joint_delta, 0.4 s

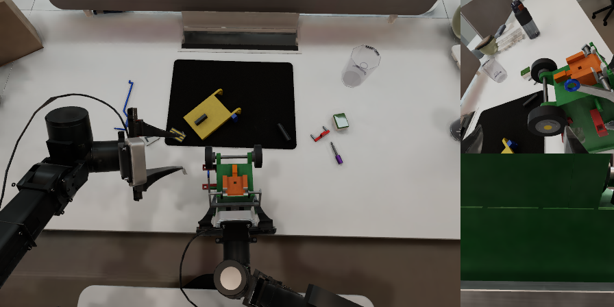R joints 69 115 36 70 65 8, 288 -12 86, 99 5 -9, 5 -100 1, 86. L joints -6 87 58 -7 68 66, 344 107 222, 19 -96 -23, -86 -5 -51, 58. Camera 143 -4 756, 35 1 -94, 4 -100 0

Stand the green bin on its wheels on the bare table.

R495503502503491498450 L500500500500500500499
